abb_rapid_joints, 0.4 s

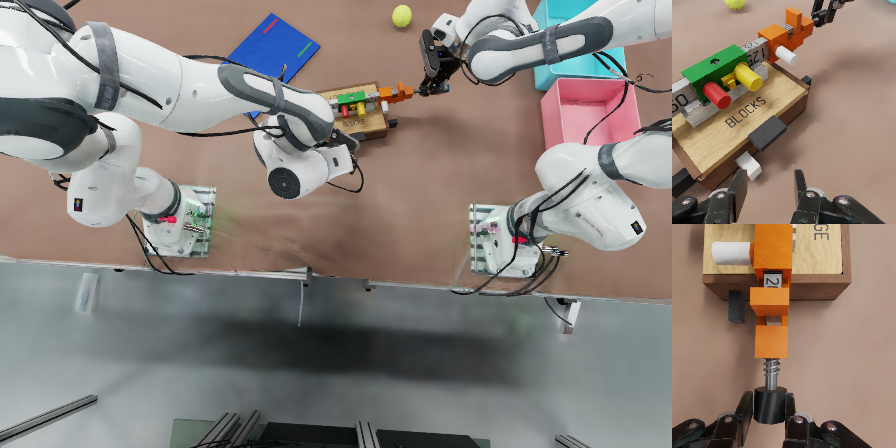R joints -54 26 81 -142 -27 146 -55, 402 -236 121, -5 23 -97, 97 24 1, 27. L joints -92 4 14 -142 81 153 -122, 167 4 141, 58 -34 -74, -50 -87 0, 40. Camera -246 9 1035, 22 1 -98, 6 -100 0
T_ROB_R: MoveAbsJ [-54.2,26.5,81.2,-141.8,-27.0,146.4,-55.4], vmax, fine, tool0;
T_ROB_R: g_MoveTo 27.0;
T_ROB_L: MoveAbsJ [-91.7,3.7,14.0,-142.3,80.8,152.6,-121.7], vmax, fine, tool0;
T_ROB_L: g_MoveTo 39.7;

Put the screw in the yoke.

T_ROB_R: MoveAbsJ [-51.1,25.9,80.3,-141.0,-26.8,146.3,-53.3], vmax, fine, tool0;
T_ROB_R: g_MoveTo 0.3;
T_ROB_L: g_MoveTo 40.4;
